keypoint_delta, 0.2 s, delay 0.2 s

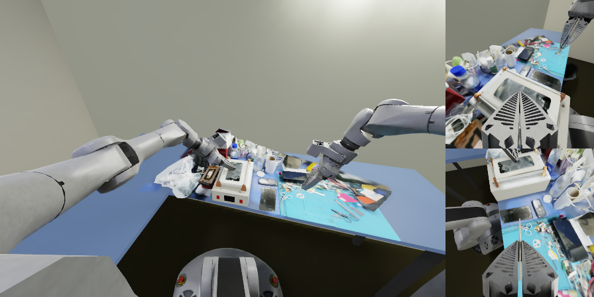R 360 503 532, -31 94 15, 47 1 88, 6. L 54 510 673, 68 70 20, 28 1 -96, 0. Base. Camera 630, 0 51 86, 100 0 0

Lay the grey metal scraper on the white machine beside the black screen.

R459474519508499524510499509 L500503499498502500498502500 B500500500
